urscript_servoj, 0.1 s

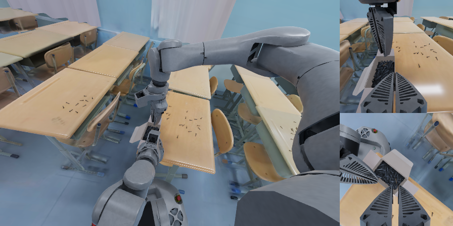R joints 46 -38 -108 -113 24 -57 62, 458 -105 97, -1 -1 -100, 97 23 -1, 16. L joints 82 1 44 -138 16 58 10, 380 -104 56, 73 -34 -60, -43 -90 0, 2. Base. Head -18 47. Camera 54 8 613, 63 -29 -72, -25 -95 16
servoj([0.8107, -0.6692, -1.8934, -1.9771, 0.4153, -1.0006, 1.0763]) # right
rq_move(221) # right
servoj([1.4273, 0.0177, 0.7705, -2.4152, 0.2839, 1.0197, 0.1740]) # left
rq_move(250) # left
set_base([0.000, 0.000, 0.0000])
set_head([-0.3095, 0.8284])

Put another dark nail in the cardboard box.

servoj([0.8579, -0.7177, -1.9395, -1.9268, 0.3607, -0.8495, 1.1354]) # right
rq_move(207) # right
rq_move(255) # left
set_base([0.000, 0.000, -0.0003])
